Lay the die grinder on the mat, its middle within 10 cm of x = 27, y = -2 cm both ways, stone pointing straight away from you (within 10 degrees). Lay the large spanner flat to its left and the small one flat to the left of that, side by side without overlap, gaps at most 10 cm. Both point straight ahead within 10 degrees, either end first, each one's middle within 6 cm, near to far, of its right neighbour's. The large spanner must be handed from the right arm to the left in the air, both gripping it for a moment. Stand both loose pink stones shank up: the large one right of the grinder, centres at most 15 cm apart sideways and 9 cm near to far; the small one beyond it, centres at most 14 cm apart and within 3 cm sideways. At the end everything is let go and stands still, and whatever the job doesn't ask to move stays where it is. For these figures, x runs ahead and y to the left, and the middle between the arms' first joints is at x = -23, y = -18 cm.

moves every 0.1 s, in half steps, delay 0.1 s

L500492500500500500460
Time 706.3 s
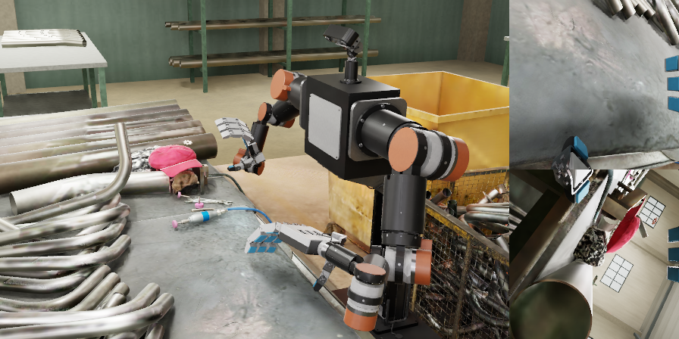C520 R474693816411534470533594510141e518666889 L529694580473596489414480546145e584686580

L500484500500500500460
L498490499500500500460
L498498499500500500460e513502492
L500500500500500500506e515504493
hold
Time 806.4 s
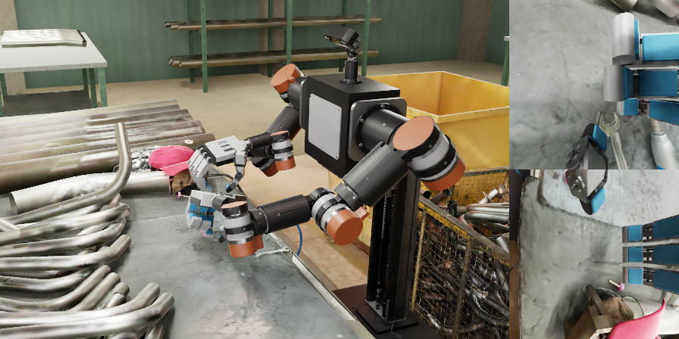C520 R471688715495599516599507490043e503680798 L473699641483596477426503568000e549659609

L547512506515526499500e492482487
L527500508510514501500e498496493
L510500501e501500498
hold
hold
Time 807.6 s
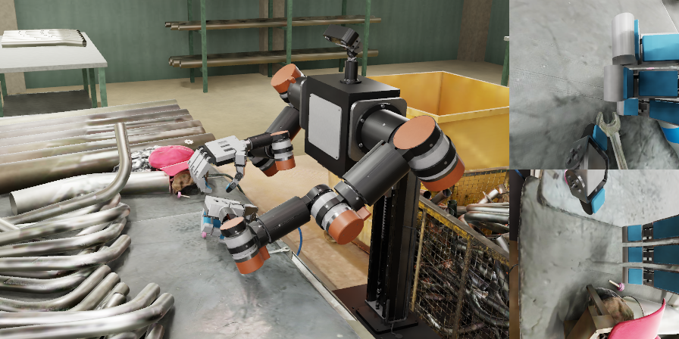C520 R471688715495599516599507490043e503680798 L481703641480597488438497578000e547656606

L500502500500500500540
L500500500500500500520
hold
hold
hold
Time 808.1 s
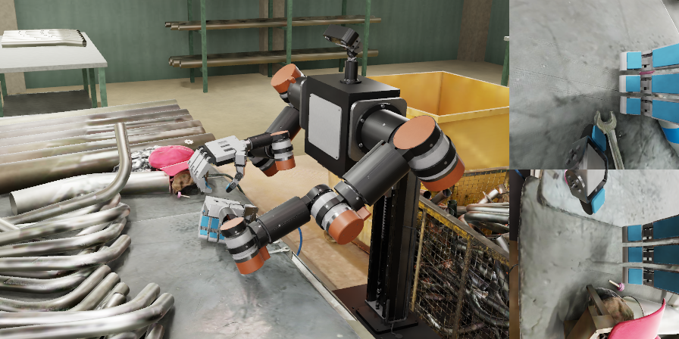C520 R471688715495599516599507490043e503680798 L481703641480597488438497578037e547656606

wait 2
L500498500
L500494500
L500492500
L500484500
L500474500
L499478502
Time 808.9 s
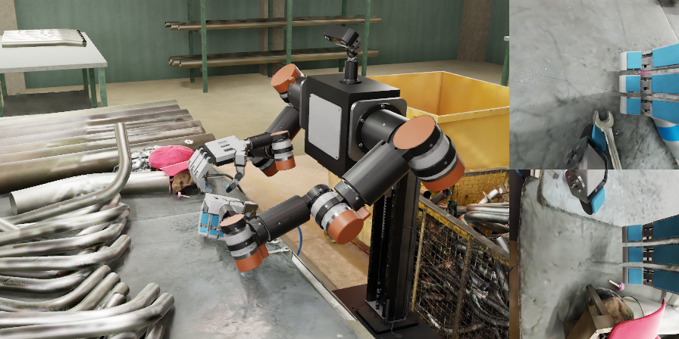C520 R471688715495599516599507490043e503680798 L482699641480597488438497578037e547656607

L501480503
L504476501
L504474501
L504474501
L502474501
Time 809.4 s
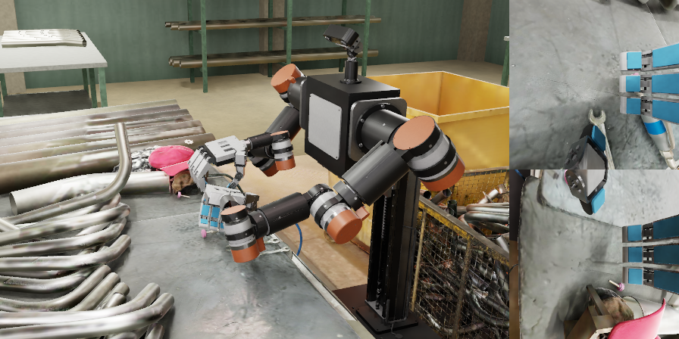C520 R471688715495599516599507490043e503680798 L482693642480597488438497578037e547656609

L501474503
L503474503
L504474501
L502474501e501498492
L502472501e501496492
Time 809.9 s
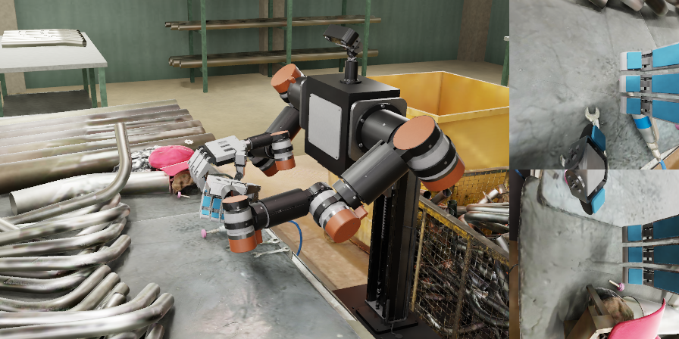C520 R471688715495599516599507490043e503680798 L483685642480597489438496578038e547656610

L503474499
L501474503
L501476503
L502488501
hold
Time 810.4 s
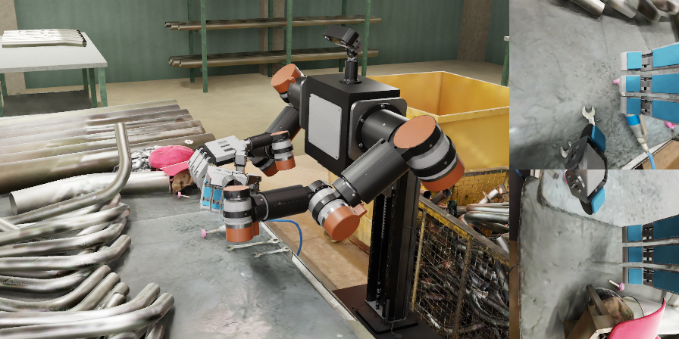C520 R471688715495599516599507490043e503680798 L484680642480597488438497578038e546654610

hold
hold
hold
R500492500500500500524
R500484500500500500524
R500488500500500500511
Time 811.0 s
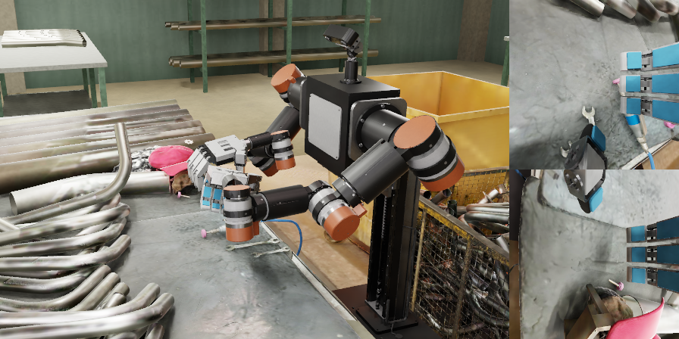C520 R471686715495599516599507490064e503680797 L484680642480597488438497578038e546655610

R500496500e491490497
Re490492499
hold
hold
hold
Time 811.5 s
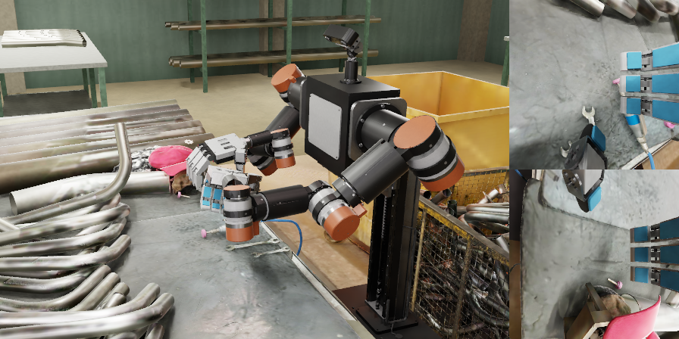C520 R471686715495599516599507490066e500677797 L484680642480597488438497578038e546655610

R494504498506496502500e496496501
R475512498521488506500e480486503
R451518501538480512500e462470505
R428518504550474516500e450458510
R414514508551472516500e447452513
R409504510548472515500e446448515
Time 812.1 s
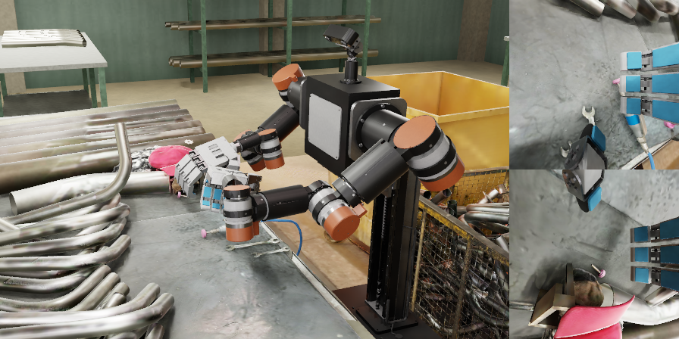C520 R457691716478585548597517515066e492671799 L484680642480597488438497578038e546655610

R413494511540476512500e452448515
R428488510529482508500e464458511
R457490508516490504500e480474508
R484496503506498502500e492490504
hold
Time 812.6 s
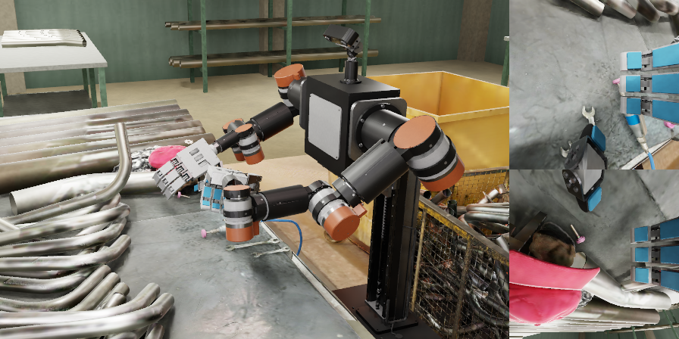C520 R442689718465570563593517533066e483662803 L484680642480597488438497578038e546655610

hold
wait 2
R486500510501498504500e495504515
R456504539506494519500e488514545
R433512569512492532500e485524577
R431518586518490534500e488526593
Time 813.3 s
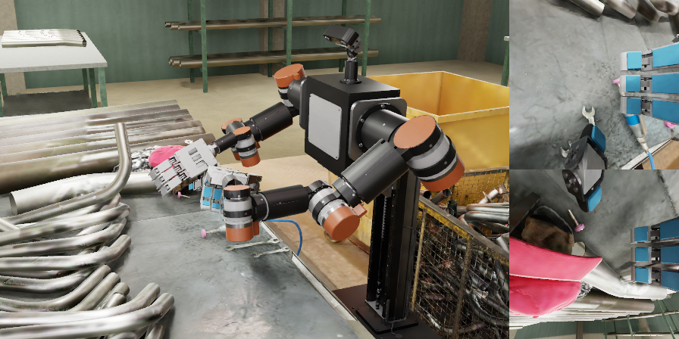C520 R435689724455563563589526537067e482663808 L484680642480597488438497578038e546655610

R448520581519490530500e494522587
R472516554514492520500e499514557
R489508524506496506500e499504525
R499502504
hold
